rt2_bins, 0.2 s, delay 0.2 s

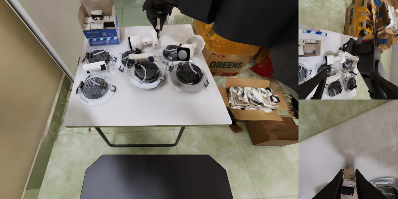R 741 -11 41, 11 -4 -99, -32 -95 1, 22. L 673 152 263, 44 -56 -71, 10 -75 65, 74. Base. Camera 217 25 360, 50 0 -87, 0 -100 0

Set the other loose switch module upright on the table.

0 128 130 131 128 129 129 255 128 128 128 128 128 128 66 128 128 128
